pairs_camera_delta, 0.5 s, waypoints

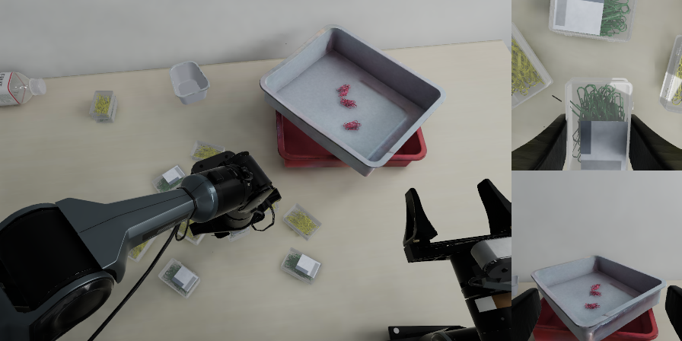R 264 34 513, -14 -88 46, 99 -12 8, 100. L -42 96 711, -11 36 93, 90 -36 25, 42. Camera 721, 1 -49 -87

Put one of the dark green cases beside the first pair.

L: position x=+3 y=-4 z=-7 rotation rx=-0.3 ry=+0.2 rz=-0.8 grip=-42
